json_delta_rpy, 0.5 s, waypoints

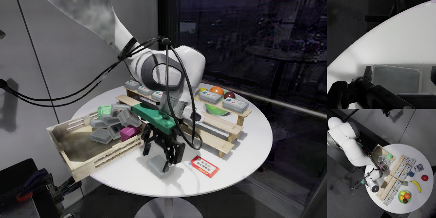R 458 -169 34, -41 4 -91, -2 100 5, 83. Camera 200 -490 453, 60 64 -49, 73 -69 -1

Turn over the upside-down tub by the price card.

{"arm": {"position": {"x": 7.6, "y": -16.2, "z": -20.2}, "rotation": {"roll": -3.2, "pitch": 20.9, "yaw": 0.6}, "grip": 1.00}}
